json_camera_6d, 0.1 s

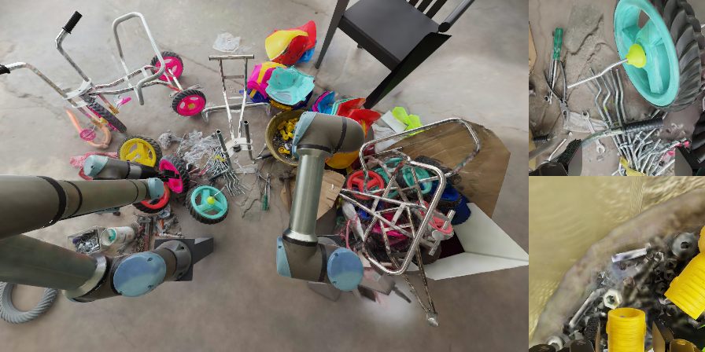R 215 -149 1303, 3 38 93, -41 -84 36, 41. L -444 11 907, 42 15 90, -90 22 38, 70. Camera 1290, 1 -23 -97
{"right": {"position": [0.215, -0.149, 1.303], "rotation": [-0.913, 0.386, -0.128, -0.406, -0.842, 0.355], "gripper": 0.041}, "left": {"position": [-0.444, 0.011, 0.907], "rotation": [0.143, 0.964, -0.226, -0.896, 0.223, 0.383], "gripper": 0.070}}

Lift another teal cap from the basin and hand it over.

{"right": {"position": [0.214, -0.146, 1.304], "rotation": [-0.913, 0.387, -0.128, -0.407, -0.842, 0.355], "gripper": 0.042}, "left": {"position": [-0.444, 0.012, 0.906], "rotation": [0.142, 0.964, -0.226, -0.897, 0.222, 0.383], "gripper": 0.070}}
